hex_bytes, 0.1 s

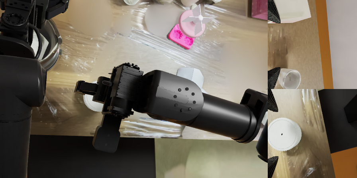R 136 789 48, -1 100 0, -97 -1 24, 94. L -31 684 322, 12 59 80, 99 -1 -14, 95. Camera 851, 28 96 9, 96 -28 0

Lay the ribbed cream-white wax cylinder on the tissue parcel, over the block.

80280F8017FF7F87FE009800800800800800800000
